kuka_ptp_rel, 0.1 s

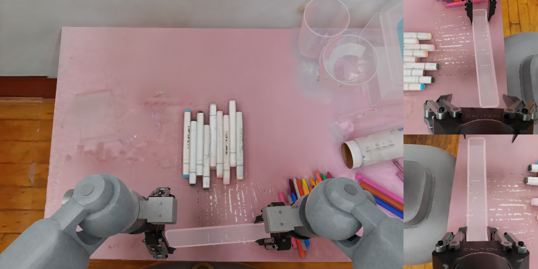R joints -63 47 -9 108 -29 -27 -61, 222 -117 19, -2 33 -94, 100 8 0, 36. L joints 64 -57 7 -112 40 38 67, 230 56 44, -1 -33 -94, -100 1 0, 92. Camera 117 0 1097, 28 0 -96, 1 -100 0

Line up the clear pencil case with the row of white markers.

R: PTP_REL {A1 -1.30, A2 0.59, A3 0.57, A4 0.71, A5 0.05, A6 -1.99, A7 1.50}
R: GRIP(75.7)
L: PTP_REL {A1 0.56, A2 -0.69, A3 -0.75, A4 0.00, A5 0.74, A6 -0.41, A7 0.59}
L: GRIP(92.1)
